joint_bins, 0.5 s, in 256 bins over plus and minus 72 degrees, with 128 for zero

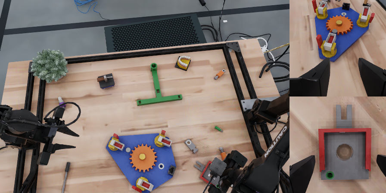R joints 54 102 61 -51 16 95, -205 -244 43, 19 20 -96, 75 -67 1, 79. L joints -13 26 25 -34 0 0, -56 238 161, -20 -78 -59, -97 24 1, 33. Camera -247 8 884, 41 -3 -91, -10 -99 -2

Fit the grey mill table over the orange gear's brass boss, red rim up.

127 130 126 132 128 127 254 128 128 128 128 128 128 105
